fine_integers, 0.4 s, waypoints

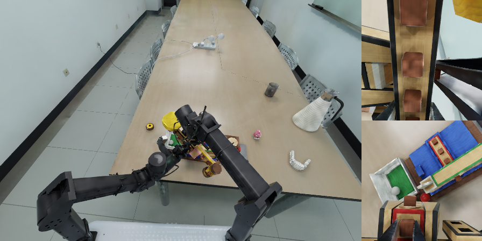R 365 -124 254, 55 -5 -84, -62 -70 -37, 13. L 328 -98 223, 76 -64 -9, -18 -34 92, 31. Camera -64 -69 820, 67 0 -74, 2 -100 2
36464,-12366,25440,-26143,11287,-8079,1317,32843,-9820,22294,16951,4212,9446,3122

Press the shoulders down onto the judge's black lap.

36073,-11569,25413,-26176,11136,-7684,0,32992,-9746,22339,16928,4245,9491,0
